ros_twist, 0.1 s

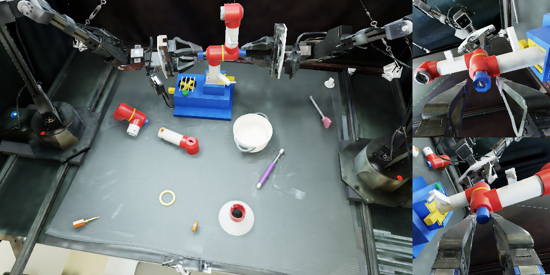R 239 -62 206, -16 99 0, 32 5 94, 19. L 215 72 204, 18 -98 2, 20 2 -98, 41. Camera -426 -59 777, 53 9 -84, 15 -99 -2

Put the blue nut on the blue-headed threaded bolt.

right_twist: {linear: {x: 0.000, y: 0.000, z: 0.000}, angular: {x: 0.00, y: 0.00, z: 0.00}}
right_gripper: {position: 0.000}
left_twist: {linear: {x: 0.003, y: 0.002, z: 0.000}, angular: {x: -0.34, y: 1.91, z: -0.04}}
left_gripper: {position: 0.041}
